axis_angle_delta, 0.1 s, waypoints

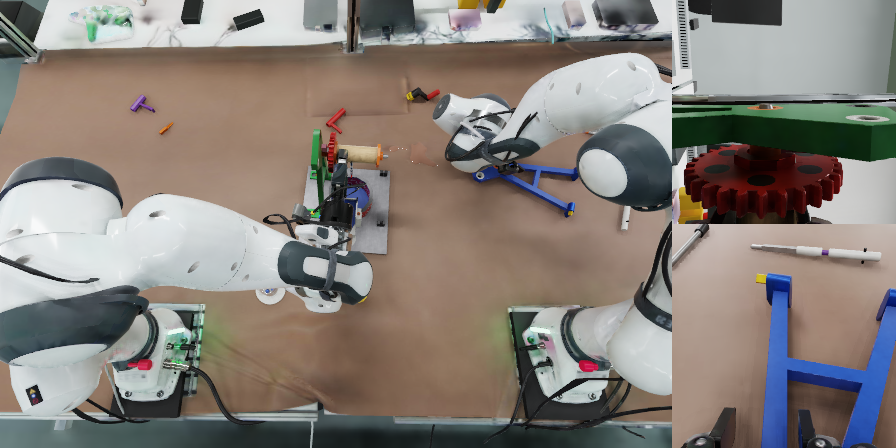R 489 -504 26, -16 -81 -56, -98 18 2, 41. L 394 26 241, 98 -12 17, -17 2 99, 36. Camera -10 28 930, 33 2 -94, 0 -100 -3

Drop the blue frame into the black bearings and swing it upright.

right position: -0.3 -0.1 0.2; rotation: 0.95 -0.12 -0.29 0.8; gripper: 4.1
left position: 0.0 0.0 0.0; rotation: -0.19 0.77 0.61 0.7; gripper: 0.0
